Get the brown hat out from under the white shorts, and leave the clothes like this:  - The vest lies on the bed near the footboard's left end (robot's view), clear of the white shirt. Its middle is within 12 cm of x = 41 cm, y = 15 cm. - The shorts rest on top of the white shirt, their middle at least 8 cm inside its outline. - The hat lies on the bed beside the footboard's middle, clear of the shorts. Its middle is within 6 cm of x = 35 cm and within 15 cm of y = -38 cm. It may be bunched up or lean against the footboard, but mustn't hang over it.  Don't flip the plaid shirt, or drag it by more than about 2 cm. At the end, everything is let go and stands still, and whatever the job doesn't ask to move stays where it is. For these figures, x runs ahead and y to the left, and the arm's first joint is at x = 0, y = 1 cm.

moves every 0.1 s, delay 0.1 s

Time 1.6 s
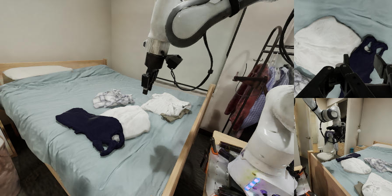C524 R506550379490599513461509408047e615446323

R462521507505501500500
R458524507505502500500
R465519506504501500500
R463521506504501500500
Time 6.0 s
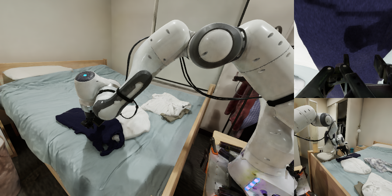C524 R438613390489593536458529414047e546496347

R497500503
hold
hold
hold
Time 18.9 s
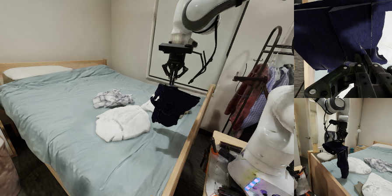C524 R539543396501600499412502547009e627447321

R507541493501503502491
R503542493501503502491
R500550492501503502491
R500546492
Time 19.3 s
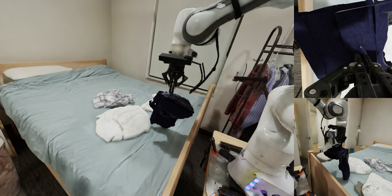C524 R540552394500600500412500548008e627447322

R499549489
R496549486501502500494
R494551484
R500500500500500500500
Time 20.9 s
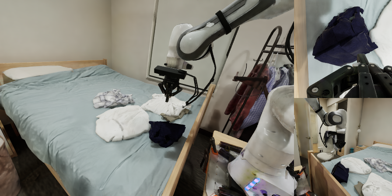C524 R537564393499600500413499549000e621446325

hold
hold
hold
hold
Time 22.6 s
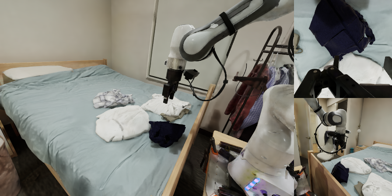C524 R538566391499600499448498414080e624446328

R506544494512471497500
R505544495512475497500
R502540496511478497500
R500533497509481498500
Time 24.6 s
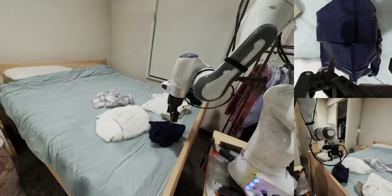C524 R543590387500598520500520402088e615446331

R497503501
R498502501
hold
R499499501
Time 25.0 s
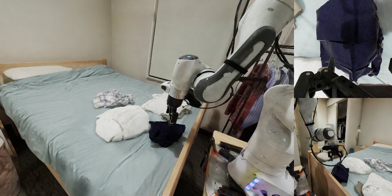C524 R543591387500598521500521402088e614446332

R499498501
R499498501
R499498501
hold
hold
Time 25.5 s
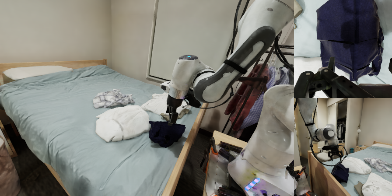C524 R543591388500598521500521402088e613447332

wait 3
R498512504
R495525508
R495525508
R493531509
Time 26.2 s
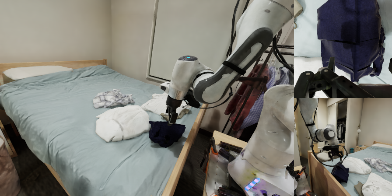C524 R542593388500598521500521402088e611447333

R492531509
R492530509499500499500
R493528509
R495525508
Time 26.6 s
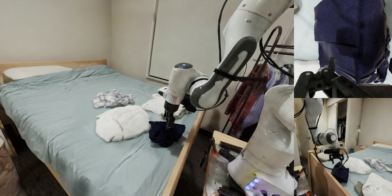C524 R541600390501598521500521402088e602449338

R496521507
R497515506
R498512505
R499511505
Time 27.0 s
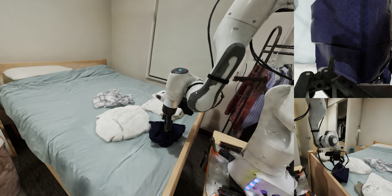C524 R540606391502598520501520402088e596451342

R499511505
R500512506
R500512505
R501511503500500501460
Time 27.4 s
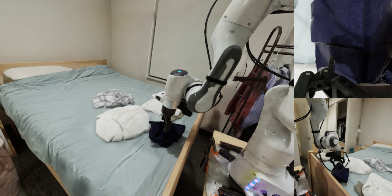C524 R540607392501598520501520402088e593452343

R502509502500500500460
R503508501500500500460
R505509499499500499460
R508511498499500498460
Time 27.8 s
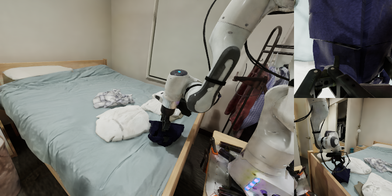C524 R538607393499598521500521402074e593452344

R508511498499500498460
R508511498499500498460
R508511497
R509511497
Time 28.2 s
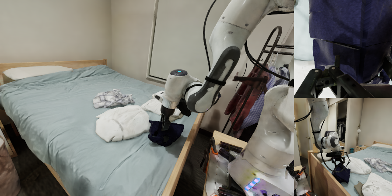C524 R538607393499598522500522402073e593452344

R509511497
R509511497
R509512497
R509512497
R509512497
R509512497
R509512497
R510512497
R510512497
R510512497
R510509497
R510506497
R510502497
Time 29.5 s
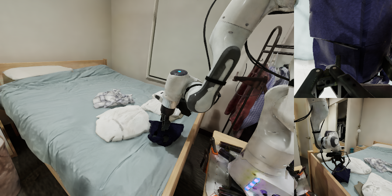C524 R537607393498598522500522402070e593452344

R510499498
R510496498498500498490
R510494498498500497460
R511497498498500497460
R511499498498500497460
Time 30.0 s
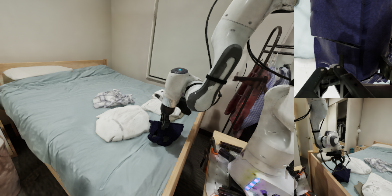C524 R537605393498598522500522402059e594452343

R512502498498500497460
R513504497498500497460
R513505496498500497460
R512505495498500497460
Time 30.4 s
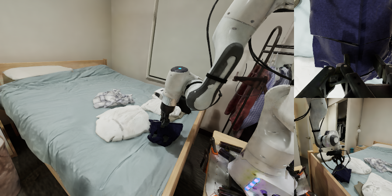C524 R537603394498597522499522402042e596451342

R513505495498500497460
R514507493498499496471
R513507492497499496481
R507504495498499498490
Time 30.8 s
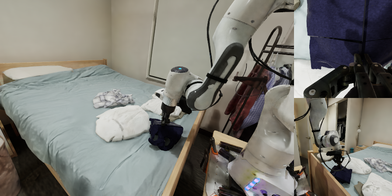C524 R539604394500598521500521402005e596451342

hold
R498498501
R497498501
R497498501
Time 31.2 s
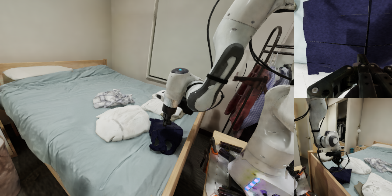C524 R540605393501598520501520402000e596451342

R497498501
R497498501
R497498501
R498498501
R498498501
hold
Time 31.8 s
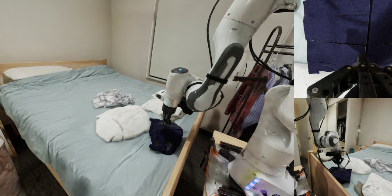C524 R540605393501598520501520402000e596451342

hold
hold
hold
hold
R500496509495500500540
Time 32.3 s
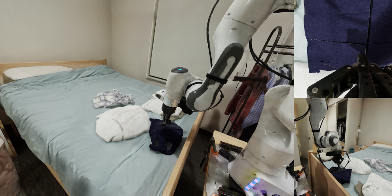C524 R539605393500598520501520402000e596451342

R499492519489500500540
R498491528484499500540
R498492534483498500540
R498496528487498500537
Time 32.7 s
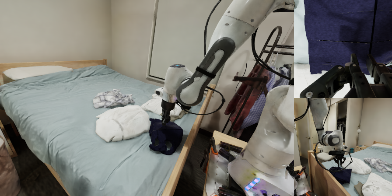C524 R539603397501600509500509400026e596451342

R498504525489499500528
R498512521490499500519
R498517520490499499510
R499516518493500499500
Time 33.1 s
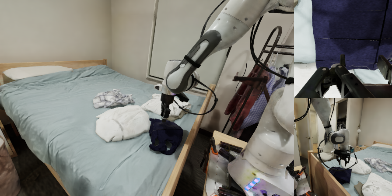C524 R538601402499600497501497400058e595452345

R499516517494500499500
R500515516495500499500
R500514515494501499500
R501514516494501499500
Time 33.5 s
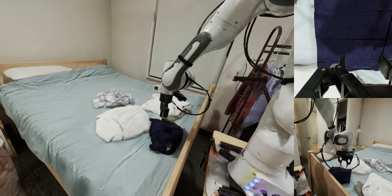C524 R538603405500600490502490401059e592454350

R501514517494501499500
R501514516495501499500
R501513514497501500500
R501511511
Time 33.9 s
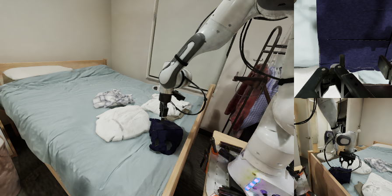C524 R538604407500599486502486401059e591456352

R502510509
R503509508
R503508508
R503507507
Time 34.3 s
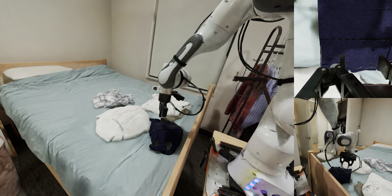C524 R537605408500599485502485401059e590457354

R502506505
R501503503
hold
hold
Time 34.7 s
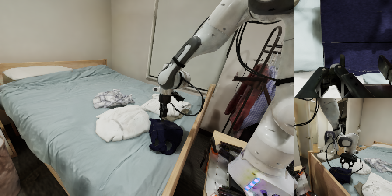C524 R538607409500599484501484401059e589458356

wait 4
R500502500
R499505499
R499508499
R499509499
R499512499
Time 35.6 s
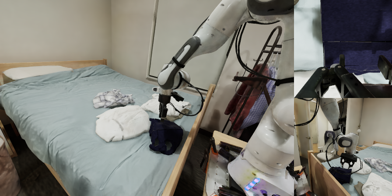C524 R538608409500599484502484401059e589458356

R499513499500500499500
R499514499
R498512499
R497512500
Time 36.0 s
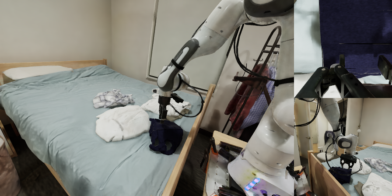C524 R538610409501599484502484401059e588459357

R497512500
R497513500
R497512500
R497513500
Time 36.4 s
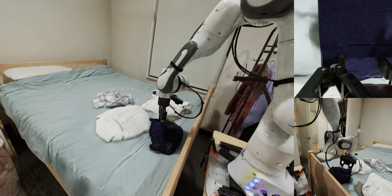C524 R538612408501599484502484401059e586460358

R497513500
R497513500
R497512500
R497513499
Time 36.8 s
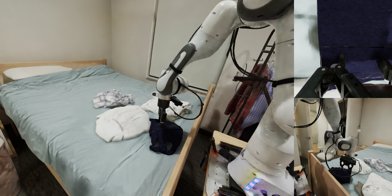C524 R538615408501599484502484401059e585461360

R498514499
R500500500
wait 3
R500502499
R500504499
R500504499500500500460
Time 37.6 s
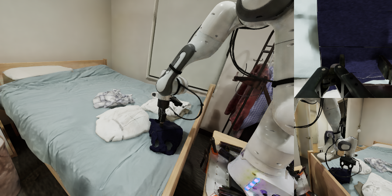C524 R538615408501599484502484401059e585461360

R500504499500500500460
R501504499500500500460
R502505497499500499460
R503506495499499499464
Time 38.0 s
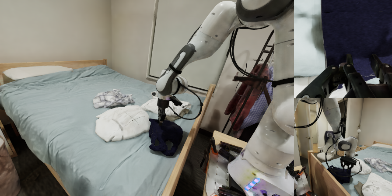C524 R537615410500599485502485401032e585461360

R503506494499499499474
R503506494499499499483
R502505494499500499493
R502504495
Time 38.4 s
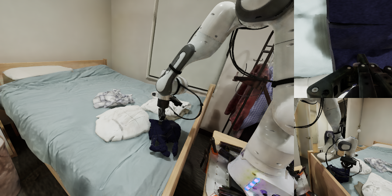C524 R537615409500599485502485401000e585462360

R501503495
R501503495
R501503495
R501503495
R501503495
R501503495
R502488490
R503473484
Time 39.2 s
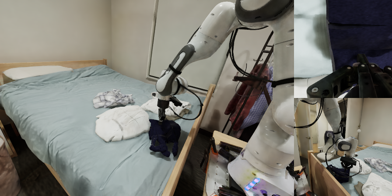C524 R537616409500599485502485401000e585461360

R505458479
R506445476
R506435479
R507430481
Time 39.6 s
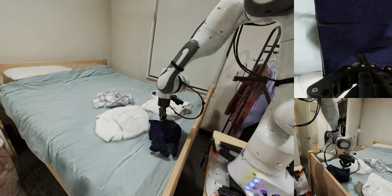C524 R537610404501598482504482402000e588458355

R508444487502502500500
R509460493503502500500
R509476498503502499500
R508485501503502498500
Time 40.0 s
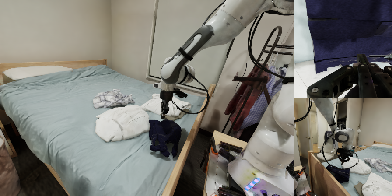C524 R538597399499598482504482402000e596452347

R506488503503502498500
R505488505503502498500
R503488504
R503490503
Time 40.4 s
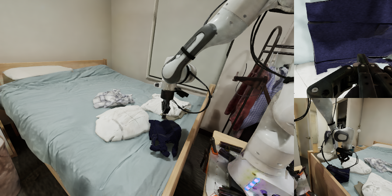C524 R539596399501599483502483401000e597451345

R502494501
R501498500
hold
R500502500
